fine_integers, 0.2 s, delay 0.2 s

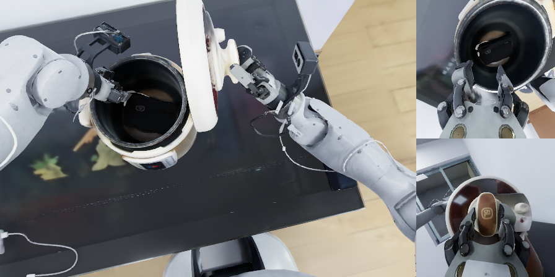R 506 -77 389, 48 66 58, 85 -20 -49, 48. L 549 185 279, 24 -24 -94, -71 -70 0, 49. Camera 237 35 919, 23 -5 -97, -22 -98 0
50614,-7675,38950,-10361,-1563,-14348,4849,54863,18486,27858,27451,-11457,4765,4883

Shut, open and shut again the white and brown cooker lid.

50614,-7669,38953,-10361,-1562,-14348,3229,56137,27892,32546,27484,-11288,4913,5015
